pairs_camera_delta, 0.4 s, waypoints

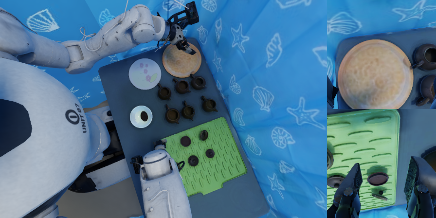R -5 182 707, 3 1 100, -29 -96 2, 57. L 122 -303 676, 80 -6 60, 21 96 -19, 120. Camera 821, 1 -18 -98

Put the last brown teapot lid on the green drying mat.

R: position x=-100 y=-129 z=+35 rotation rx=+4.0 ry=+6.8 rz=+4.7 grip=-1
